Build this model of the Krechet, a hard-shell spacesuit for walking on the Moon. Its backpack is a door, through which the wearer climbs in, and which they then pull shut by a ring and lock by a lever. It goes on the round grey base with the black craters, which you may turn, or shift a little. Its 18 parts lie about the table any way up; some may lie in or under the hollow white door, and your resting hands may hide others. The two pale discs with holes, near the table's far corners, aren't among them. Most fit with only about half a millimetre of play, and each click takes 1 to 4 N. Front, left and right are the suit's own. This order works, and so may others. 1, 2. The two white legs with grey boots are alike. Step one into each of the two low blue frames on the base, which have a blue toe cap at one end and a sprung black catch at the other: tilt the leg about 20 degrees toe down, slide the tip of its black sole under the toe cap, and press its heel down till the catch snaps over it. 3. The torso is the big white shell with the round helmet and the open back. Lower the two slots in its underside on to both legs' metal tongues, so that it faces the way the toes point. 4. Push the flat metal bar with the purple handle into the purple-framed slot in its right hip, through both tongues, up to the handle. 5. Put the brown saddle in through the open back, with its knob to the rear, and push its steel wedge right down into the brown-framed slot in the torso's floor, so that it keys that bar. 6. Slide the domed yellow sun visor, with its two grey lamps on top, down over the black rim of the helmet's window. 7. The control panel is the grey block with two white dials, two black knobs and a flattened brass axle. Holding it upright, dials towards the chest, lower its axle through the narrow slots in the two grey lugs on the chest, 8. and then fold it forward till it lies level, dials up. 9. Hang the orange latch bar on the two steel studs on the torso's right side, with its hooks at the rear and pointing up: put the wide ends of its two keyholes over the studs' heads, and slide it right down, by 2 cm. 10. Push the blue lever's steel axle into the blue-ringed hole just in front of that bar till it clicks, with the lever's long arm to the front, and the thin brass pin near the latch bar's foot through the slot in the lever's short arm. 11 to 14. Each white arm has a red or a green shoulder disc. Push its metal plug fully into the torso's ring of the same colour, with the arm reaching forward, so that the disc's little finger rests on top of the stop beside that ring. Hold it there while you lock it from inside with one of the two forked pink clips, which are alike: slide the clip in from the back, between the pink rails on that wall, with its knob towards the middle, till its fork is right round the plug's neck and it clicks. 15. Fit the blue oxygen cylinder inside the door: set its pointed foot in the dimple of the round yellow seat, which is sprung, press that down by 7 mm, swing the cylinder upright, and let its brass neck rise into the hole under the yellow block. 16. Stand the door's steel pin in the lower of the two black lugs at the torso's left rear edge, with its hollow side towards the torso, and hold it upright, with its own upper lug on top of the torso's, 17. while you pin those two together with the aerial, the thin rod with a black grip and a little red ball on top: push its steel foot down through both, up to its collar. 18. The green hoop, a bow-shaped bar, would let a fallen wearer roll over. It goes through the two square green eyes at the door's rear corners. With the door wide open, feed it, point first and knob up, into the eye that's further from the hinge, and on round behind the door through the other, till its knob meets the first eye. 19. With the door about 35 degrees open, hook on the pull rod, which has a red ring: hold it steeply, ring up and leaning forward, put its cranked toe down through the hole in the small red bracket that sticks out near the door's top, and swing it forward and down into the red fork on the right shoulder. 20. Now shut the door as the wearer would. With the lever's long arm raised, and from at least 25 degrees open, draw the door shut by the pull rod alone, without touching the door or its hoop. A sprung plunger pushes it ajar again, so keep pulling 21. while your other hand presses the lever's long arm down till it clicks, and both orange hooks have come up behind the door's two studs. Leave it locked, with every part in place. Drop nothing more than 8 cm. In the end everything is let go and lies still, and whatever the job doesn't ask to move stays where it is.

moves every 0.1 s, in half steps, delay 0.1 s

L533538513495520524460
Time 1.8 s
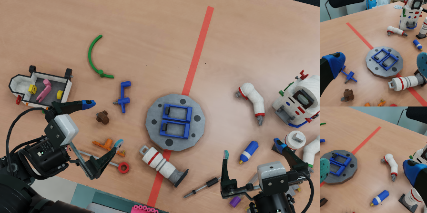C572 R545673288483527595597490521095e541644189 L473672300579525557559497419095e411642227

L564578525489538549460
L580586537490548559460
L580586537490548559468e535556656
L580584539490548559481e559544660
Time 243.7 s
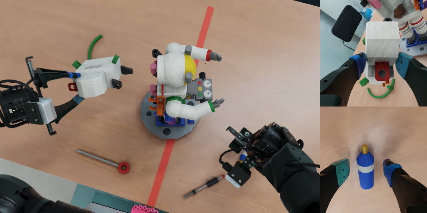C572 R555726291495600504425494566042e563642246 L459670320588525540515566426037e398629256

R498502501500498500460
R498500501500498500472
R499500502500500500479
R499500502500500500479
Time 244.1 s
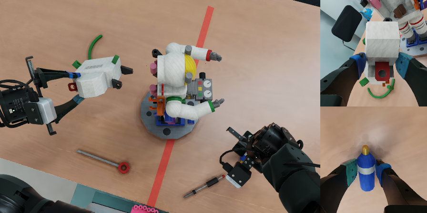C572 R555727291496600504425494566021e563643247 L459670320588525540515566426037e398629255

R497500503501500502479
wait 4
R498462501 L505480482490484465490
R498424501 L510462464482470430490
R493382498504500513490 L514464448475466416490
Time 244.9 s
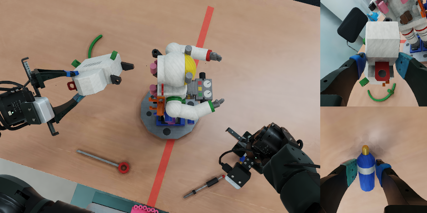C572 R555724290496600503425495565021e565640245 L460666319588513546531560426037e399631252

R485358498508502527490 L512464449473466416490
R472348498512506540490 L511458451475466416490
R462350497512508547490 L511460451475466416490
R449354498513508552490 L511460451475466416490
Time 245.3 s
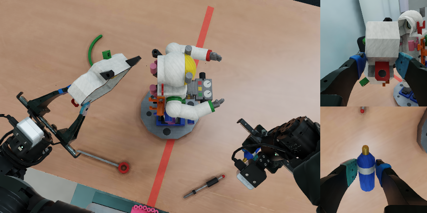C572 R550697288474596506430477568021e574629236 L461659309569474568572516433037e406640236

R444358500514508556490 L513458450477466415490
R432366501515506558490 L510466462482474432490
R422372504514508556490 L509474472486482452490
R407384509512508557490 L502486487493490477490
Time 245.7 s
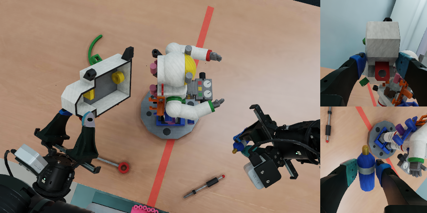C572 R536670288438577516451446568021e576622227 L463652301535458584580467450037e417645223

R399398511512508555490 L502494493497496490490
R385418519510506549490
R374432524509504545490
R363452530507500540490
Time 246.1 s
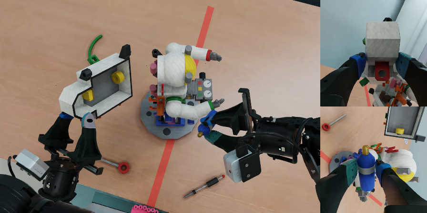C572 R512649293414544527482426565021e575626230 L464651300529458586579461453037e419645221

R363466536507500531490e469556578
R360484543505500524490e455554595
R361502545505498515490
R392510538503498510490
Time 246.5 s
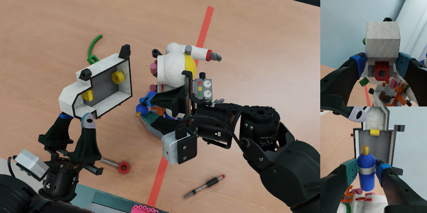C572 R487646300409529529495422563021e569636242 L464651300529458586579461454037e419645220

R427512530
R470508519e484496532
R490500509e500488515
R503498503
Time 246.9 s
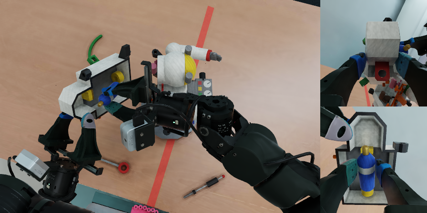C572 R474648304407525528497422562021e560641253 L464651300529458586579460454037e419645220

R506500505
R505500503
R503500503
hold
hold
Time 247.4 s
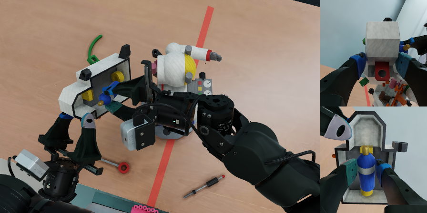C572 R474648305407526528497421562021e561640254 L464651300529458586579460454037e419645220

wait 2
R490510509498500501490
R480520518497500503490
R475518516
R481514512
R490510509
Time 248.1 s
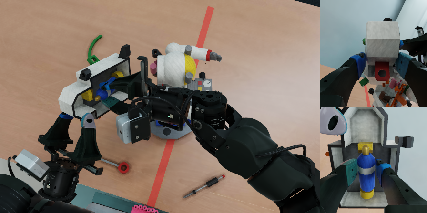C572 R472651308408525529498422563021e558641256 L464651300529458586579460454037e419645220

R496508507
R497502503
hold
R495498497
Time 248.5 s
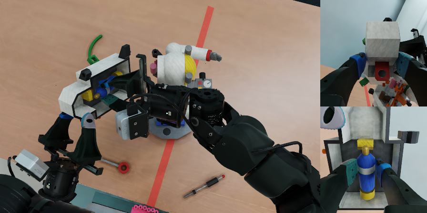C572 R472652309408525529499423564021e557642257 L464651300529458586579460454037e419645220

R497498497
R497498497
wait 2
R500502500
hold
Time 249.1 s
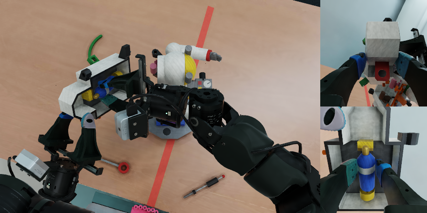C572 R471652309407525528498422563021e557642257 L464651300529458586579460454037e419645220

R502504501
R503506503
R505506503
R505506503
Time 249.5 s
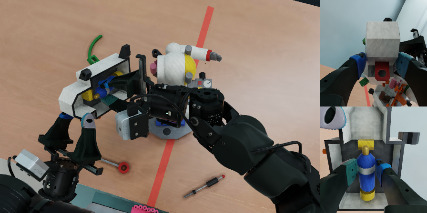C572 R472653310407525528498422563021e557642257 L464651300529458586579460454037e419645220

R505504503
R506504505
R506504505
R506504507
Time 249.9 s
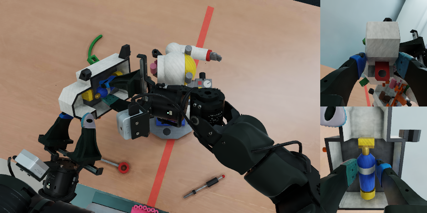C572 R472653310407525528498423563021e557642257 L464651300529458586579460454037e419645220

R506504507
R508504506
R506502505
R506502505
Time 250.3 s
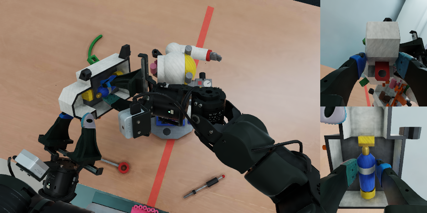C572 R472653310407524527498423563021e557642257 L464651300529458586579460454037e419645220

R504502505
R504502505
R503502503
hold
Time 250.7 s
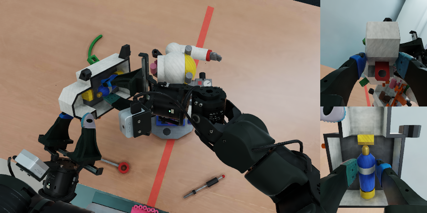C572 R472653310407525528498423563021e557642257 L464651300529458586579460454037e419645220

hold
R502502501
R503502503
R506506507500502500490
R509508510499504498490
R509508508
